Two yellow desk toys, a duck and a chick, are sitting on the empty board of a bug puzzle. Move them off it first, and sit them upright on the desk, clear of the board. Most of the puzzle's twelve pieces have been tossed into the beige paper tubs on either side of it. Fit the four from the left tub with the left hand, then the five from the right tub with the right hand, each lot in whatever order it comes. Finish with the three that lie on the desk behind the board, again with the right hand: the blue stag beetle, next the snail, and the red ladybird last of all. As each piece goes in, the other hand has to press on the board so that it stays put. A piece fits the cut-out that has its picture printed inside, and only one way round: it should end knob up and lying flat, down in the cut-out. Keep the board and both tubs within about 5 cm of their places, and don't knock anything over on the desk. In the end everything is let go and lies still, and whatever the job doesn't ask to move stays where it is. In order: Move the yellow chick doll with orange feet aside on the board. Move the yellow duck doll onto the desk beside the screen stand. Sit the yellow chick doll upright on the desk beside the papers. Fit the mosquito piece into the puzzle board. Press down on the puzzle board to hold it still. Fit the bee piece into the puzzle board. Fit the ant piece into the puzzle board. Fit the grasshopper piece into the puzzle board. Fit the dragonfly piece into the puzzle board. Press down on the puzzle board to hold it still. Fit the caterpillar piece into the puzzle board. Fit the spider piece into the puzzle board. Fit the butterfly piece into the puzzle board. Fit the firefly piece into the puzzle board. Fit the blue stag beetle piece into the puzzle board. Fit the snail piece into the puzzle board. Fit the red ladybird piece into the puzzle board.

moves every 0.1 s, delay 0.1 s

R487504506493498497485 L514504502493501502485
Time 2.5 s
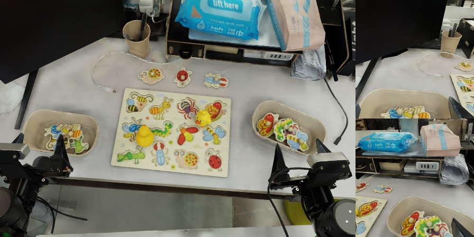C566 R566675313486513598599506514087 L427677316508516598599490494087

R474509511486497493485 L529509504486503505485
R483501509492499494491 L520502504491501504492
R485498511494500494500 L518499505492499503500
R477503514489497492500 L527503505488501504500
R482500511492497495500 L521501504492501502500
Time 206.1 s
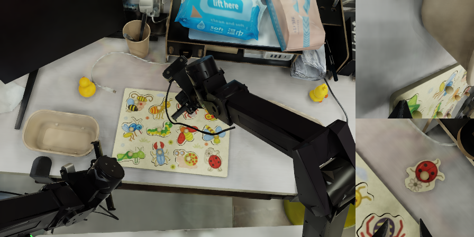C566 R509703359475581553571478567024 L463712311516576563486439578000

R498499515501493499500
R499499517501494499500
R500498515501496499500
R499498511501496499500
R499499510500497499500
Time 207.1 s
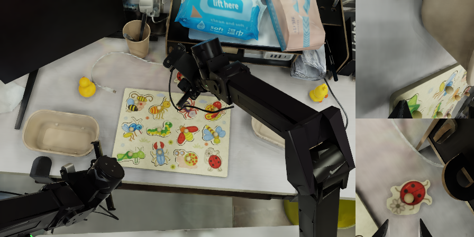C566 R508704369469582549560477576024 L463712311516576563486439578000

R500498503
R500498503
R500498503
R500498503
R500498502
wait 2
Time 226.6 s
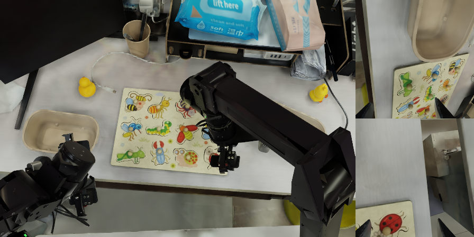C566 R535695309531591474483478404059 L453691303514586550488451587060

L501498502
hold
hold
hold
hold
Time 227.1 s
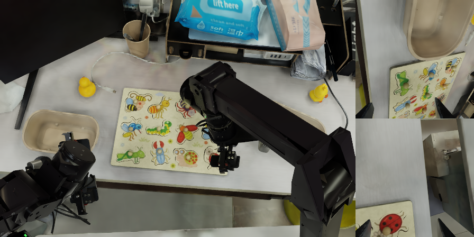C566 R535695309531591474483478404059 L453690304514585551487450586060

hold
hold
hold
hold
hold
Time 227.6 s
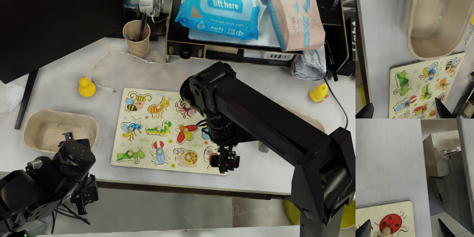C566 R535695309531591474483478404059 L453690304514585551487450586060

hold
hold
hold
hold
hold
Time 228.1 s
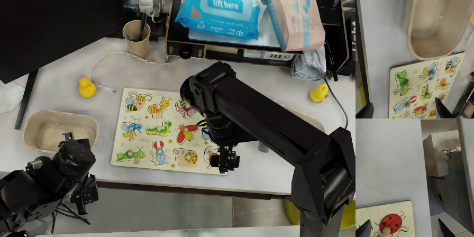C566 R535695309531591474483478404059 L453690304514585551487450586060

done
